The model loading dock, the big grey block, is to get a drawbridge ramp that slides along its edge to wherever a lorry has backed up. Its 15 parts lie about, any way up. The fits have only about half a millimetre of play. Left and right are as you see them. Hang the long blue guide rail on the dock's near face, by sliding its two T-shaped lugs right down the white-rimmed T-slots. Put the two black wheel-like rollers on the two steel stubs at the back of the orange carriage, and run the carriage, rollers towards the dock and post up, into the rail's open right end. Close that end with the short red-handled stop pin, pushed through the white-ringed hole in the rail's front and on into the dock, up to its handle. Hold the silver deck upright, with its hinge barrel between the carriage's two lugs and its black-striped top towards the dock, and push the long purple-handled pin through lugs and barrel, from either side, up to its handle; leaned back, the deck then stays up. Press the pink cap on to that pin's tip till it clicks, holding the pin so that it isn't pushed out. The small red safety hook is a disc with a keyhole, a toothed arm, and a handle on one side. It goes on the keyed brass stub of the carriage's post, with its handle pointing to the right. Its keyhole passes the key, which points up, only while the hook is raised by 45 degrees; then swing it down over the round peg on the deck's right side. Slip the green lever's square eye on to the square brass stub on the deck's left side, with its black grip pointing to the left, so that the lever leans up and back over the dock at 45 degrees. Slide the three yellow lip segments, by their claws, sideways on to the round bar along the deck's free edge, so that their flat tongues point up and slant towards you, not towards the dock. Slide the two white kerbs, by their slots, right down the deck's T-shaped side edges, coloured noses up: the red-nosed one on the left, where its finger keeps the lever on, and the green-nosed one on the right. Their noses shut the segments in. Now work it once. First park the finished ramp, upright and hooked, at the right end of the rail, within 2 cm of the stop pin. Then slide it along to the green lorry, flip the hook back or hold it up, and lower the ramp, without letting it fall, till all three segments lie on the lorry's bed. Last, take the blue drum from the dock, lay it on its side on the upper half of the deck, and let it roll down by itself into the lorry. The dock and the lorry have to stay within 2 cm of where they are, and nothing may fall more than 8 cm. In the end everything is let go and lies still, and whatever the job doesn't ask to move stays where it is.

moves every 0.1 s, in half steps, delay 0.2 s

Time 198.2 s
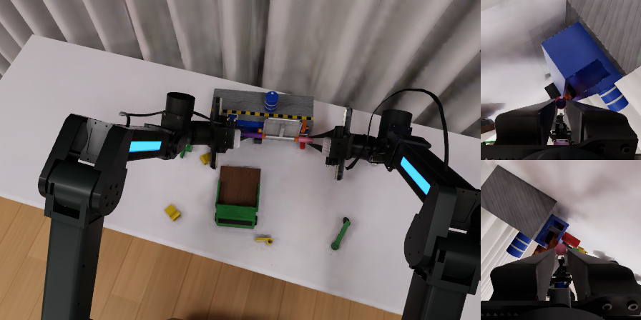C567 R545680342417544536492554416013 L508681345589542519508444583012

hold
R500502500500500500514 L500500500500500500514
R502502500500500500511 L500500500500500500511
R500502500500500500509 L500500500500500498509
L494496501
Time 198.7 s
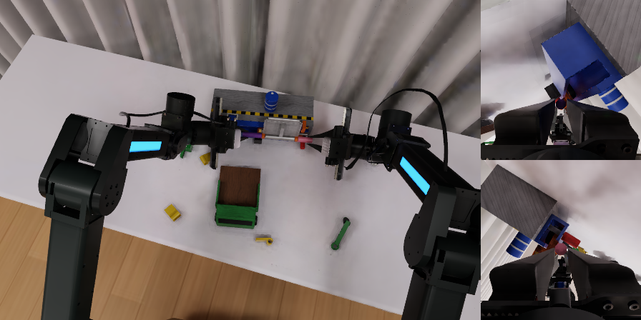C567 R545680342417544536492554416019 L508682345588542520508444583017

L494494501
L498496498
hold
hold
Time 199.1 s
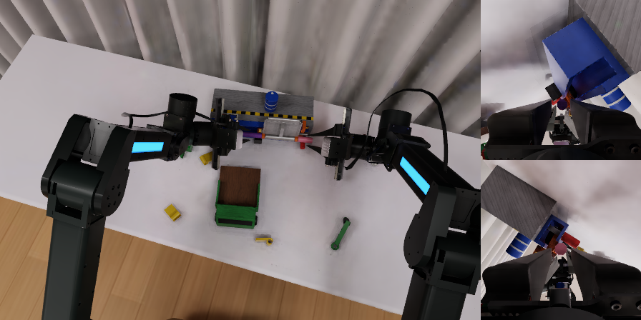C567 R545681342417544536492554416023 L509682345589542519508444583021

hold
hold
hold
hold
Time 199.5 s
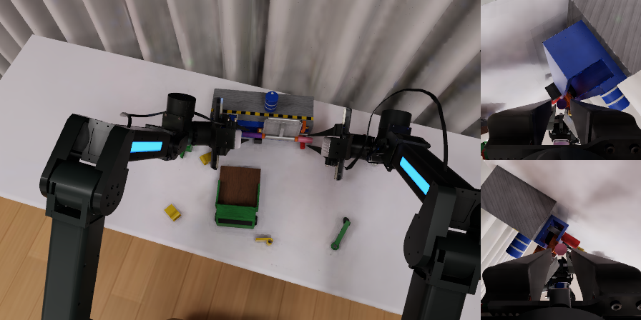C567 R545681342417544536492554416023 L508682345589541519508445583021

R513492494 L485492497
R524486487 L471486495
R537478479500502498500 L458474495505500503500
R538470475501504496500 L454468494508500509500
R537462459499510486500 L453456497515500526500
R540460444496518476500 L447448500524500542500
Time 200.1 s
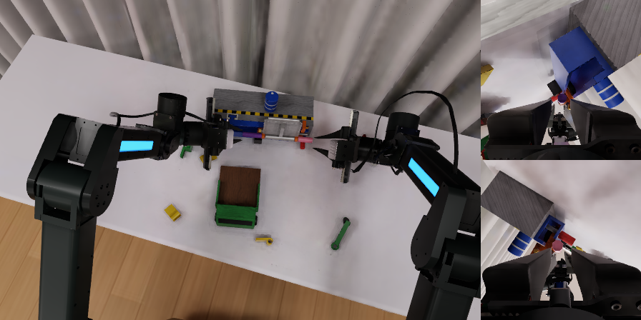C567 R549679339418545536492553416023 L502679344589542520507445583022

R548452432497528470500 L438454503530504562500
R558448426498534466500 L427468501532508573500
R561448422498540466500 L421486500527516578500
R563446421498542466500 L421492500523520579500
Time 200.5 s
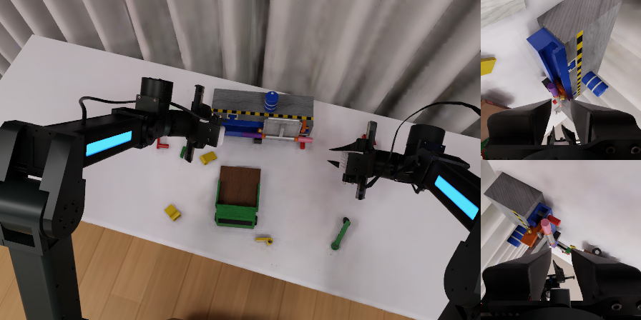C567 R556672326430556543489551415023 L493670345575560527524437574022

R563446421498544468500 L422502498517528580500
R563446421500546467500 L426502495513532579500
R562446417500550469500 L428504495508538578500
R562446417501552471500 L428508495502542577500
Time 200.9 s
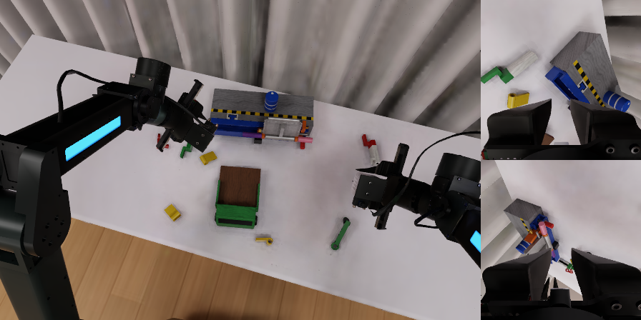C567 R566662310456570556479553418023 L479668346544585530561448560022

R562446419503552475500 L428516495496544576500
R560448420506550477500 L429522491490546575500
R553452425506546479500 L431532490485548572500
R548456432505542483500 L431538492482550568500
